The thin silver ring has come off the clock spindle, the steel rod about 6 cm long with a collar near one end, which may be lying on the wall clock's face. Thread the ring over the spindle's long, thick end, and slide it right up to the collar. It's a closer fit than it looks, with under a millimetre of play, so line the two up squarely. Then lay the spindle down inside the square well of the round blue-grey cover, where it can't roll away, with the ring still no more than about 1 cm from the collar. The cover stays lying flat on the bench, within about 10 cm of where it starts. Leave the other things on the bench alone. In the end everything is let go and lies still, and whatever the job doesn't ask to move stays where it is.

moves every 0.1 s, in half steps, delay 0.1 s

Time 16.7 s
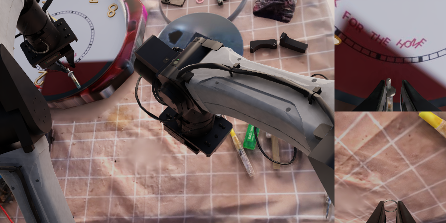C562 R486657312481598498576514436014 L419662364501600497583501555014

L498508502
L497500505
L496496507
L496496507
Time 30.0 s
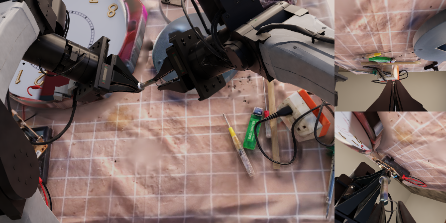C562 R477634331419558507533557425014 L462642336564576493508502600003

R499492506
R499492504
R500496502
hold
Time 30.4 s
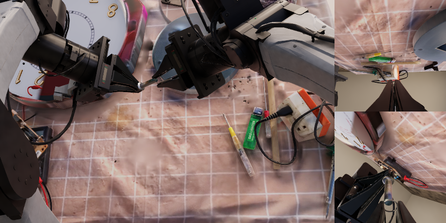C562 R476633332419558509533558425014 L462642336564576493508502600003

hold
R500498502
R498500502
R495502503
R496506501
R492508500
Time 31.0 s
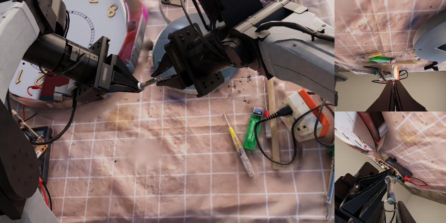C562 R476633332419557509533558425014 L462642336564576493508502600003

R490508500
R488508499
R490506500
R491504502
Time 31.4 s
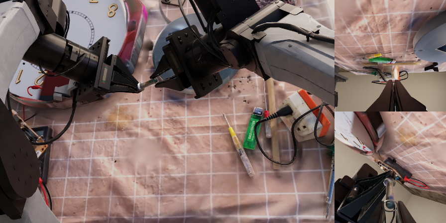C562 R475634332419558508533557425014 L461643336564577493508502600003

R494500501
R496500501
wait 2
R496500501
R494502501
R491504502
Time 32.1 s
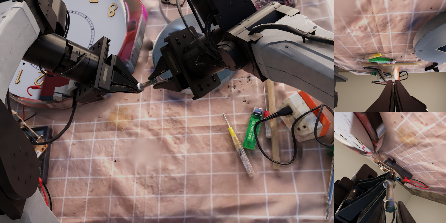C562 R474634332419558508533557425014 L461643336564577493508502600003

R489504502
R491504502
R494504501
R496502501
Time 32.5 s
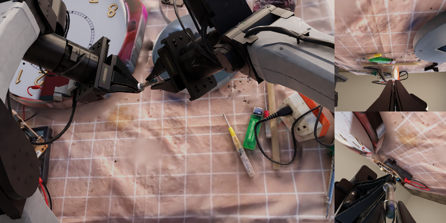C562 R473635333419558508533557425014 L461643336564577493508502600003

hold
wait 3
R494502501
R489506502
R485510503
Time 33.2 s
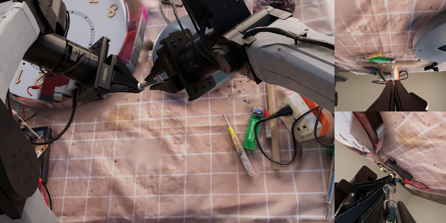C562 R472636333419558508533557425014 L462642336564576493508502600003

R483510503
R485510503
R487510501
R487510503
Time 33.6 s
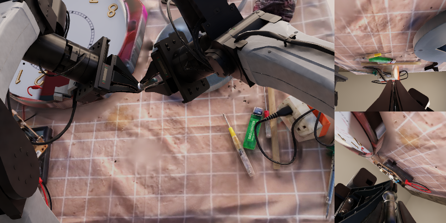C562 R469638333419558508533558425014 L462642336564576493508502600003

R491506502
R491506502
R494504501
R496502501
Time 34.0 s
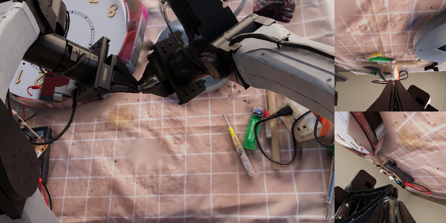C562 R468639333419558508533558425014 L462642336564576493508502600003

hold
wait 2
R498502502500500498505
hold
hold
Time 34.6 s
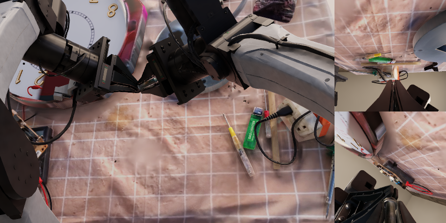C562 R468639333419558509533557425014 L461642336564576493508502600003

hold
hold
R502500498500500500514
R502500498500500500510
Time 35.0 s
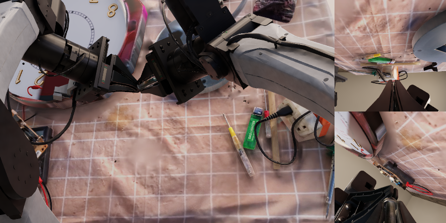C562 R467639333419558509533557425016 L461642336564576493508502600003

R519488498500500500510
R534480495
R559464494500500498500
R579448492503498496500 L502500502
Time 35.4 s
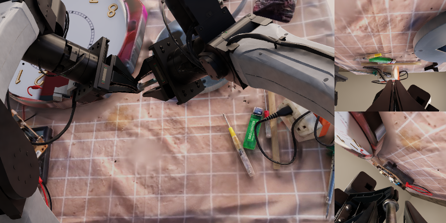C562 R469639334420559509534557425027 L461642336564576493508503600003

R574444489
R578448488511494494500 L503502507505508503498
R580456488517492487500 L502504511509514504497
R574464489515492485500 L501506513511516504497
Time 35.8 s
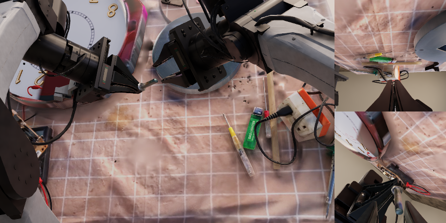C562 R479633335421561512535560428027 L462642336564576492510502599003

R584460497522494482500 L500508520517524508497
R591458505527494479500 L497510524520530510497
R587460504527494479500 L497510524522530513497
R591458507530494476500 L497512522523534515497
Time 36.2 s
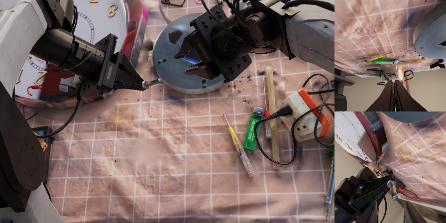C562 R491628338427565518542564436027 L464643338562578490522495597003

R593460505532492474500 L495514522523536515497
R585462502528494475500 L493514525523534515497
R591462503530494476500 L493516525523534515497
R593460503532494474500 L493516525523536515497
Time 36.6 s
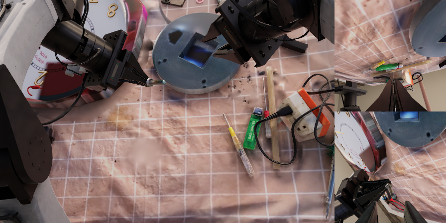C562 R502624341434570526550568446027 L466645340557581488537487592003

R585462502530494476500 L493512525523534515497
R583460503530494476500 L494514529525538516497
R579460502527492477500 L493516531529542518497
R562468497520494482500 L497518536531548519497
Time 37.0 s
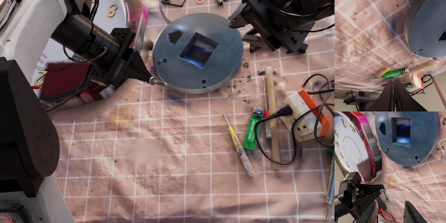C562 R513620344441573535559568457027 L467646343551585487553481582003

R545476491515496489500 L498520536531552519497
R524480485508496493500 L498518538530554521497
R516484483505496497500 L498518538528554520497
R512486482 L498516538528556520497
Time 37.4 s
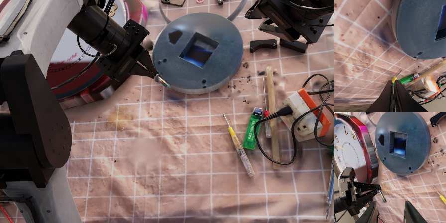C562 R517619345444574538562568461027 L470648347542589486573476564003

R512484484 L496516538526556522497
R512484484 L497516536526556522497
R511486486 L497516536526556522497
R508490489 L497516536526556522497
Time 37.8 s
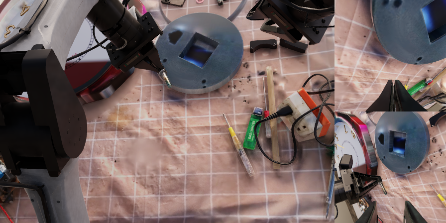C562 R518617344444573538563568463027 L473650350532594486589476539003

R504500493 L498514540526556522497
R499506496 L498514540524556521497
R498508498 L500512541522556523497
R498508498 L502512539519556525497
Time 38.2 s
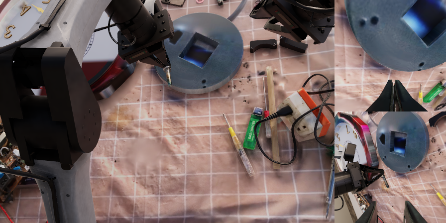C562 R519616343444573539563568463027 L476652354522597487597480512003

R498508500 L502510539519556525497
R498508500 L502510537519556525497
R498506500 L501510535517556524497
R500506500 L500508539519556525497
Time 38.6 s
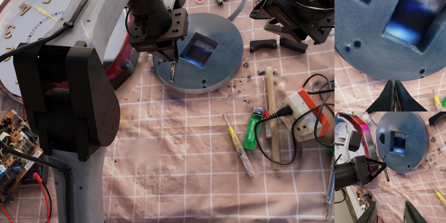C562 R519616343444573538563568463027 L480653357513599489598486488003

R500504500 L502508541519556525497
R500504500 L504508540519558525497
L505508542519558525497
L508506540518558522497
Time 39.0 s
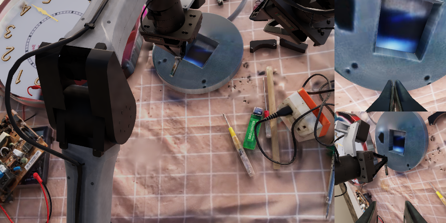C562 R519617343443573538563568463027 L483655360501600494590497457003

L509506543518558520497
L512504541519558518497
L514502542519560518497
L515502544521558517497
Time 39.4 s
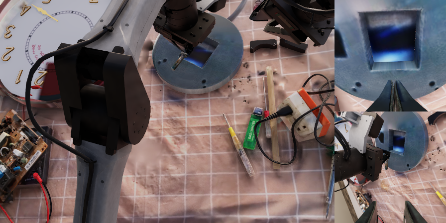C562 R519617343443573538563568463027 L487656361494600499575504434003

L516500548521554515497
L511500545520544512497
L509502545518538510497
L507502546519534508497
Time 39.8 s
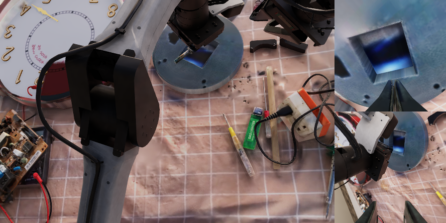C562 R519617343443573538563568463027 L490657363490599505557509418003

L509500547519532508497
L511500543519528508497
L512500541519526508497
L512500539517524506497
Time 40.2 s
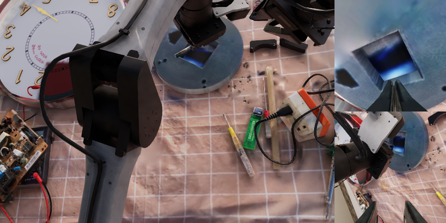C562 R519617343443573538563568463027 L491657364489599508546512412003

L507500536515518505497
L501500535515510505497
L497500532513506505497
L498500530513502505497
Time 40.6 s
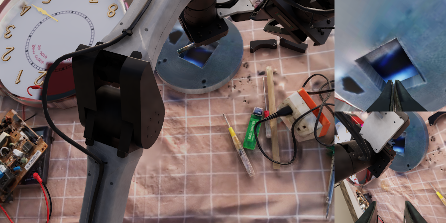C562 R519617343443573538563568463027 L492657365489599511539514409003

L498500528512502502497
L498500528512500502497
L499500524510500502497
L500498520508500502497
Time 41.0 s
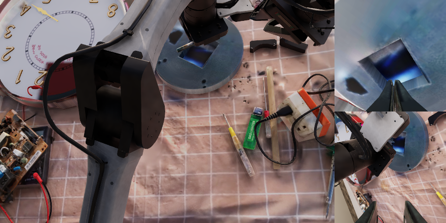C562 R519617343443573538563568463027 L492658367488598513538517409003

L499496512506500501497
L499496506
hold
hold
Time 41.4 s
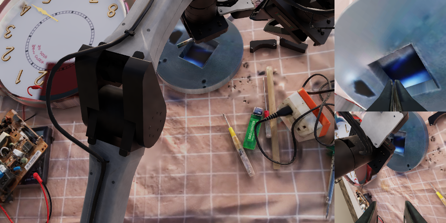C562 R519617343443573538563568463027 L492658369487598516538520409003

L499498496
L499498496
L499498496
L499498496
L498498498
L500496498
L500496498
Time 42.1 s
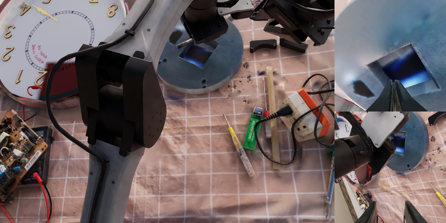C562 R519617343443573538563568463027 L492658368487598516537519409003

L500494498
L502498498
L504500501
L506506501502496498497
L508512500
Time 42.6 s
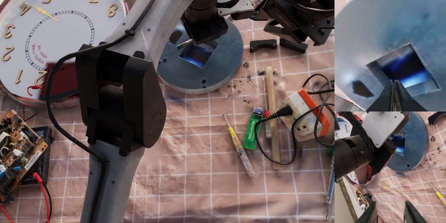C562 R519617343443573538563568463027 L492659368487598515537519409003

L510510500
L514504503503494496497
L515502505505494497497
L513504505505494497497
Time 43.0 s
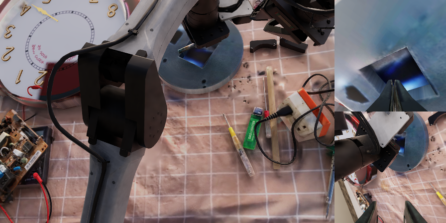C562 R519617343443573538563568463027 L492661367486598514538518409003

L511506504504494499497
L511510504502494498497
L507506504
L505506503
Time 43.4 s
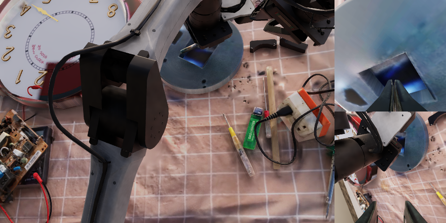C562 R519617343443573538563568463027 L494661368487598515540519410003

L505506503
L505506505
L505506503
L505506503
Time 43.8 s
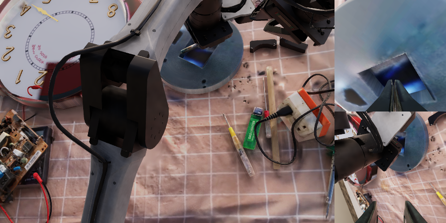C562 R519617343443573538563568463027 L494661368487598515540519410003

L505506503
L505506503
L504506503
L501506504
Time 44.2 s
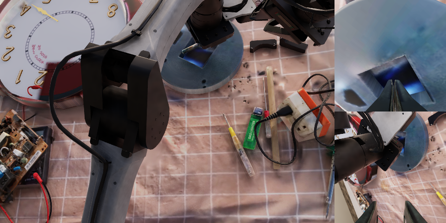C562 R519617343443573538563568463027 L494661368487598515541519411003

L498506502
L498504500
hold
hold
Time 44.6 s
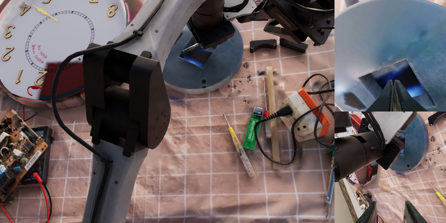C562 R519617343443573538563568463027 L495662368487598516541520411003

hold
L498504500
L498506500
L498512500
L496518497
L496522497
L496520499
L499512504
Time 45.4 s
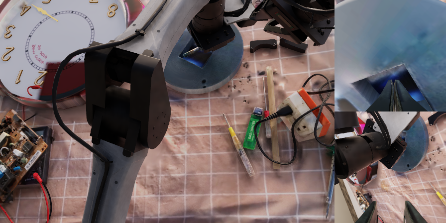C562 R519617343443573538563568463027 L494665368487598515541519411003

L499514504
L500512502
L498510500
L498504500
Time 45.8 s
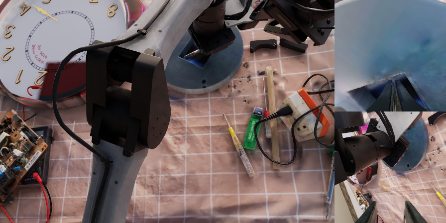C562 R519617343443573538563568463027 L494667368487598515541519411003

hold
L498494502
L498494502
L498494500
L500494500
L500494500
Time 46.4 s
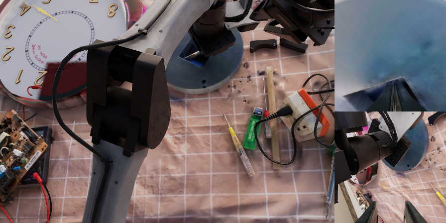C562 R519617343443573538563568463027 L494669368487598515541519411003

L500494500
L500494500
L500494500
L500494500
L502494500
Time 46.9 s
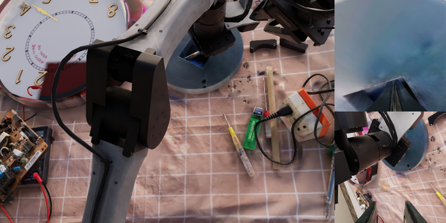C562 R519617343443573538563568463027 L494669368487598515541519411003

L502494500
L500494500500500500514
L500494500500500500505
L500494500
L502494500
L504494503
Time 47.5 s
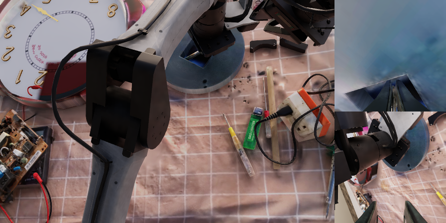C562 R519617343443573538563568463027 L494669368486598515541520411006

L504494503
L504494503
hold
hold
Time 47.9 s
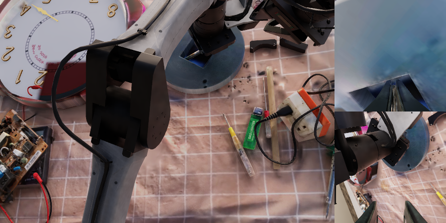C562 R519617343443573538563568463027 L494668369487598516541520411006

hold
hold
hold
hold
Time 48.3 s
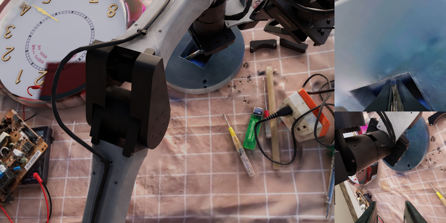C562 R519617343443573538563568463027 L494667369487598516541520411006

hold
L500496498
L500490498
L500476498
L501462496
L498450489500500500508
L496444479498500502508
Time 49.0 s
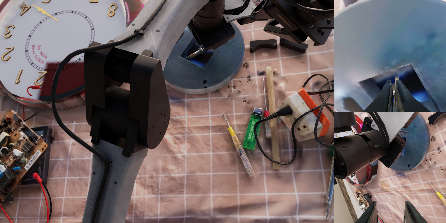C562 R519617343443573538563568463027 L495663369487598517541521411007

L486438458496500501528
L481424445500500500523
L481424443502500498525
L486434452504500499513
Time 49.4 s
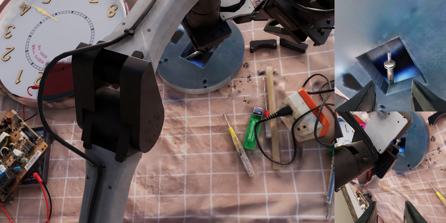C562 R519617343443573538563568463027 L491653362486598514541519411041

L497464477504500499507
L499496485
L500512492
L500512492
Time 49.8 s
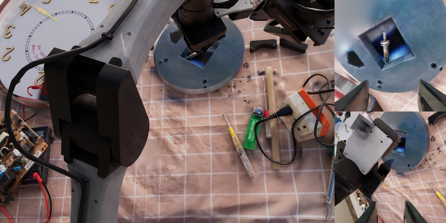C562 R519617343443573538563568463027 L491648359487598516541520411048

L501508494
L501508494
L501506496
hold
